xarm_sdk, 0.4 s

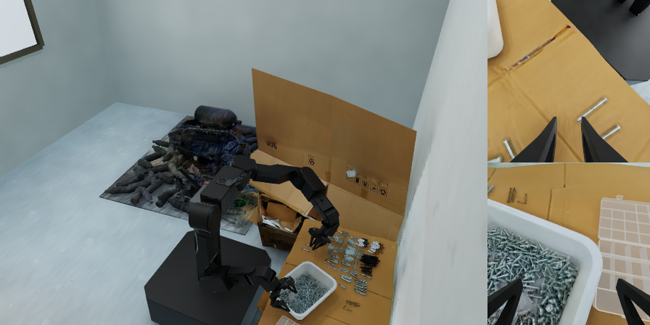R 442 -229 104, 77 1 -63, -1 -100 -3, 99. L 437 171 56, -40 -44 -81, -75 66 1, 25. Camera 663 -1256 1546, -34 76 -56, 91 41 0
right.set_servo_cartesian([441.8, -228.9, 103.6, -177.7, -50.6, -2.1])
right.set_gripper_position(843)
left.set_servo_cartesian([437.4, 171.1, 56.2, 179.5, -36.3, -131.4])
left.set_gripper_position(214)

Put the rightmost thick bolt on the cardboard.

left.set_servo_cartesian([458.0, 163.4, 61.8, 181.1, -37.7, -100.0])
left.set_gripper_position(221)
